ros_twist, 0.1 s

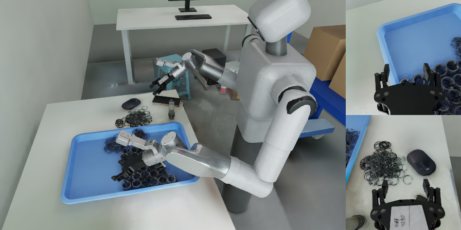R 471 -324 124, 80 23 -55, 28 -96 1, 70. L 572 232 120, 82 -9 -56, -14 -99 -4, 70. Camera 382 789 815, -1 -79 -62, -100 2 0

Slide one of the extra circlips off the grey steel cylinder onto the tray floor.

right_twist: {linear: {x: -0.120, y: -0.047, z: -0.015}, angular: {x: 0.02, y: -0.01, z: 0.43}}
right_gripper: {position: 0.041}
left_twist: {linear: {x: 0.000, y: 0.000, z: 0.000}, angular: {x: 0.00, y: 0.00, z: 0.00}}
left_gripper: {position: 0.070}
